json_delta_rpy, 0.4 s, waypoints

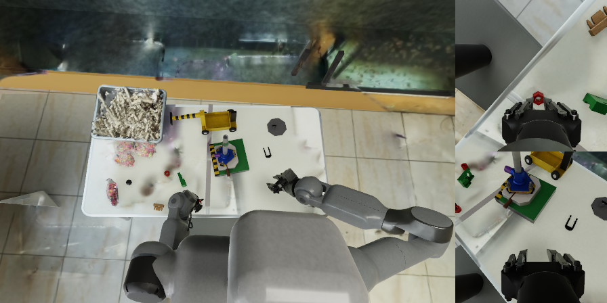R 357 -154 132, 28 31 -91, 74 -67 1, 44. L 255 179 19, 14 -12 -98, 71 71 1, 24. Camera 70 47 1388, 32 0 -95, 5 -100 1

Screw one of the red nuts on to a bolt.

{"right": {"position": {"x": 0.1, "y": 0.2, "z": 0.1}, "grip": 0.51}, "left": {"position": {"x": -1.3, "y": 1.2, "z": 106.1}, "rotation": {"roll": 0.3, "pitch": 0.3, "yaw": 0.3}, "grip": 0.00}}
